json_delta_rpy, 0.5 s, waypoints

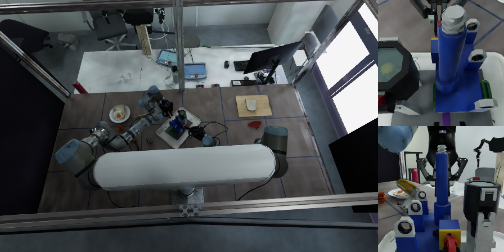R 486 -38 138, 66 71 -24, 74 -68 1, 8. L 602 105 166, -32 -36 -88, -74 67 -1, 25. Camera -192 -6 1651, 42 -3 -91, -7 -100 0

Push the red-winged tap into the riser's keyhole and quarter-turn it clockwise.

{"right": {"position": {"x": 0.9, "y": -0.3, "z": 0.1}, "rotation": {"roll": 24.3, "pitch": 24.3, "yaw": 5.9}, "grip": 0.00}, "left": {"position": {"x": -0.3, "y": -0.1, "z": -0.2}, "rotation": {"roll": 0.1, "pitch": 0.1, "yaw": 0.1}, "grip": 0.28}}
